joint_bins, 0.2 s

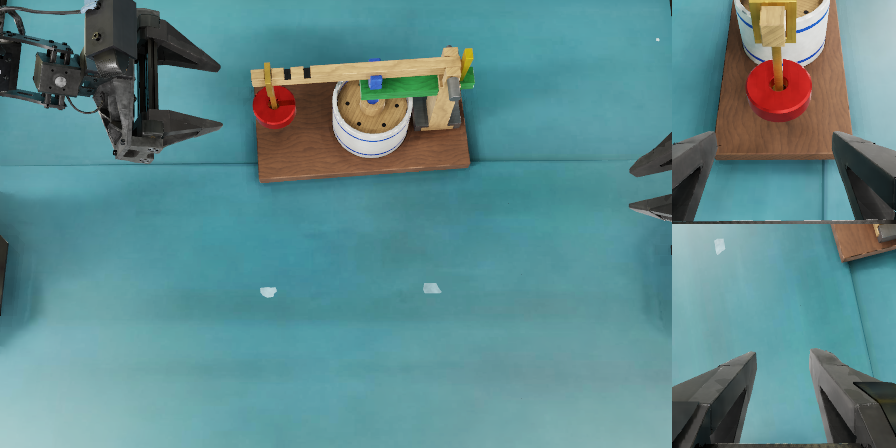R joints -26 -57 57 12 54 -20, 54 -271 209, 10 60 -79, 99 -17 0, 25. L joints 47 -1 55 69 -39 -39, 188 138 115, 8 -86 -50, -100 -9 -1, 62. Camera -157 4 837, 27 0 -96, 0 -100 0

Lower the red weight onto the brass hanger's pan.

128 128 128 128 128 128 101 128 128 128 128 128 127 247
